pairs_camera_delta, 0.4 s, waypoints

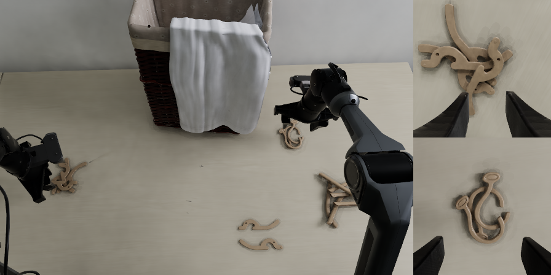R 258 -36 898, -2 42 91, 99 10 -3, 70. L -412 111 831, 8 44 89, 44 79 -43, 33. Camera 855, 1 -48 -88

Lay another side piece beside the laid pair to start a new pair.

R: position x=+0 y=+0 z=+0 grip=-1 | L: position x=-42 y=-4 z=+2 rotation rx=-1.0 ry=+0.9 rz=-0.5 grip=+1
